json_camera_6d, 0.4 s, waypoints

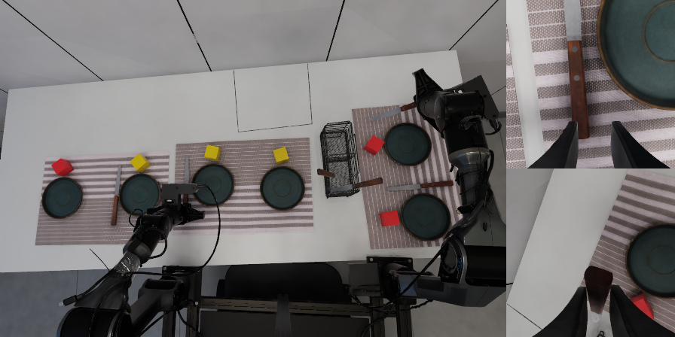R 419 -163 747, 25 -26 93, 47 87 12, 15. L -212 121 938, 10 -7 99, 99 5 -9, 24. Camera 979, -9 -19 -98
{"right": {"position": [0.419, -0.163, 0.747], "rotation": [0.845, -0.410, -0.343, 0.472, 0.874, 0.120], "gripper": 0.015}, "left": {"position": [-0.212, 0.121, 0.938], "rotation": [0.044, -0.996, -0.074, 0.994, 0.051, -0.094], "gripper": 0.024}}

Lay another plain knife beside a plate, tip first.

{"right": {"position": [0.511, -0.180, 0.865], "rotation": [0.983, -0.182, -0.019, 0.183, 0.978, 0.095], "gripper": 0.010}, "left": {"position": [-0.063, 0.084, 0.864], "rotation": [0.410, -0.900, -0.144, 0.848, 0.435, -0.302], "gripper": 0.034}}
